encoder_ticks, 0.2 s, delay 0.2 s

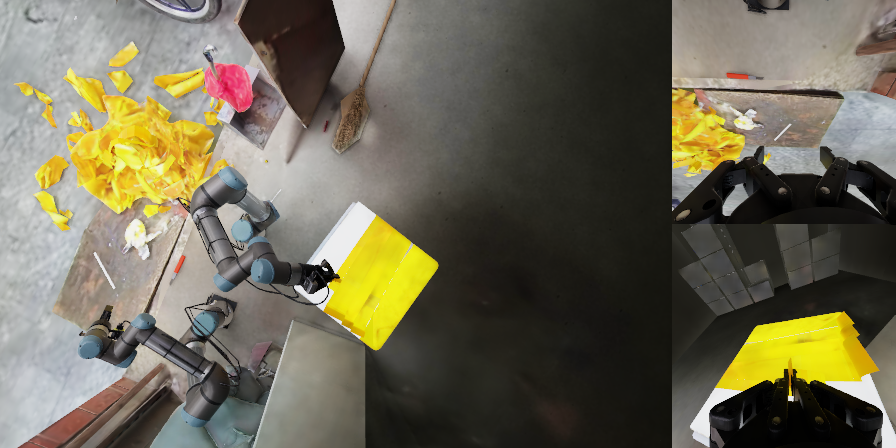R joints -122 -107 75 -100 -59 -187, -515 -251 883, -76 -14 -63, 7 95 -30, 6. L joints 72 -126 113 -103 -81 -17, 375 314 612, 46 2 -89, -2 100 1, 88. Camera -464 -387 2109, 1 -4 -100, -94 -35 0
661,833,2898,906,1382,-77,6,2867,616,3336,877,1128,1859,88

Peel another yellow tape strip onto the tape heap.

915,886,2813,771,1223,22,0,2867,616,3336,877,1128,1859,88
